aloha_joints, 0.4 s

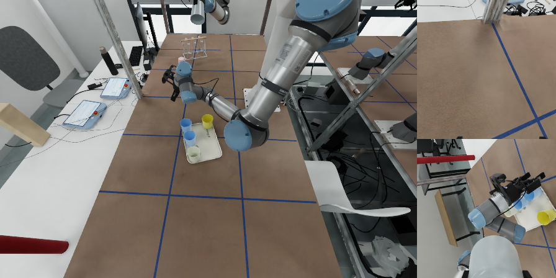R joints 62 -37 102 -42 149 127, 472 -7 606, 1 85 -53, -31 -50 -81, 64. L joints -50 -122 -87 -132 -117 -52, 627 185 195, 33 -41 -85, -35 -89 29, 87. Camera 377 1052 914, 3 -58 -82, -100 -4 -1
[-0.867, -2.127, -1.516, -2.303, -2.036, -0.906, 0.99, 1.076, -0.642, 1.778, -0.734, 2.592, 2.223, 0.73]

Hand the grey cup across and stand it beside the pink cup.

[-0.890, -2.061, -1.578, -1.839, -2.118, -0.862, 1.00, 1.076, -0.642, 1.778, -0.734, 2.592, 2.223, 0.28]
